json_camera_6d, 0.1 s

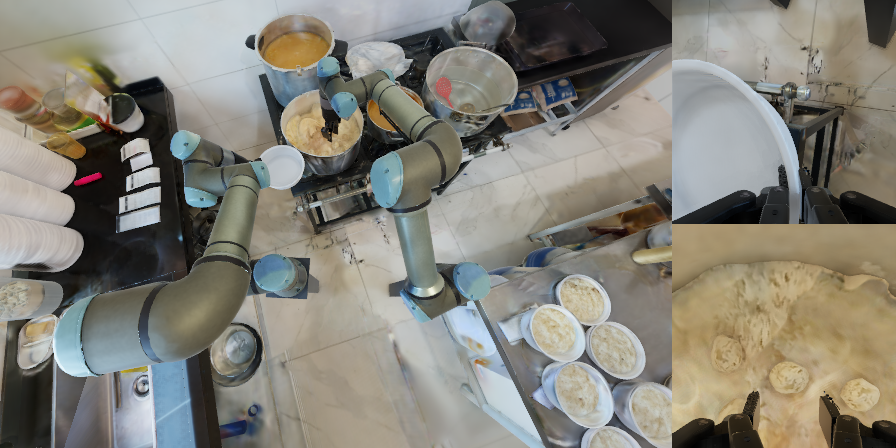R -16 -394 1071, 3 39 92, -47 82 -33, 49. L -278 -179 912, 39 9 92, -82 48 30, 8. Camera 971, -2 -30 -96
{"right": {"position": [-0.016, -0.394, 1.071], "rotation": [0.881, 0.423, -0.210, -0.472, 0.816, -0.335], "gripper": 0.049}, "left": {"position": [-0.278, -0.179, 0.912], "rotation": [0.410, 0.873, -0.265, -0.824, 0.479, 0.302], "gripper": 0.008}}

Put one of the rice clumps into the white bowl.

{"right": {"position": [-0.004, -0.370, 1.112], "rotation": [0.881, 0.424, -0.210, -0.472, 0.816, -0.333], "gripper": 0.049}, "left": {"position": [-0.279, -0.179, 0.912], "rotation": [0.411, 0.873, -0.264, -0.824, 0.479, 0.302], "gripper": 0.008}}
